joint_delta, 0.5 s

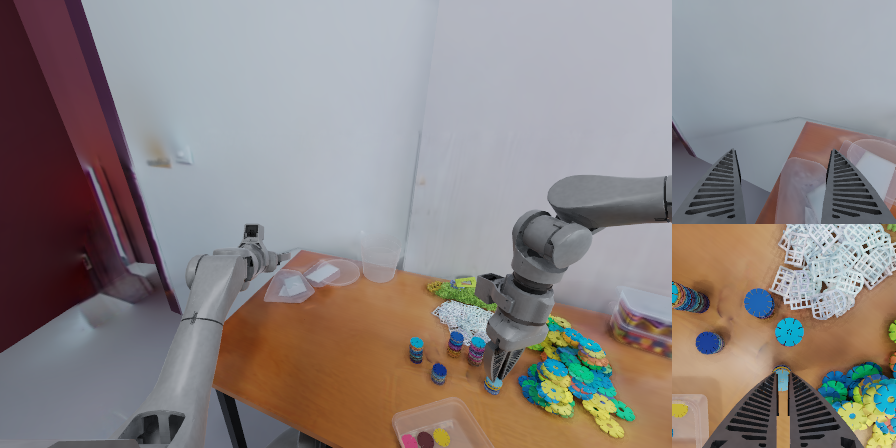R joints 27 -70 -132 -108 135 -59 -41, 144 -321 42, 0 0 -100, 25 -97 1, 13. L joints 68 0 0 -101 0 55 1, 509 233 116, 88 1 -47, 1 -100 -1, 119. Base. Camera -240 25 584, 90 -1 -43, -1 -100 0

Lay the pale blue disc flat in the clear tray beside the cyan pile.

R502495499497501499498525 B500500500
